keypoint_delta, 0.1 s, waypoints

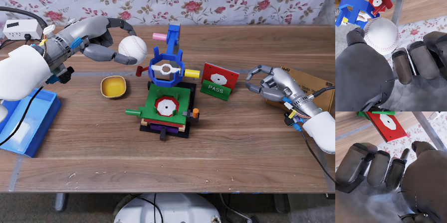R 242 679 457, -86 44 26, -32 -7 -94, 8, tips -42 -152 230, -40 -167 230, -19 -143 134, -1 -140 129, 18 -149 122. L -97 499 428, 64 77 5, -10 1 99, 64, tips -67 129 229, -69 208 228, -29 149 127, -8 150 123, 8 157 114. Camera 863, -1 89 46, 100 1 0

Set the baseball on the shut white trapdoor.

R500500500502500504499500496t500500500m500500500 L570465493514497464488500492i500500500
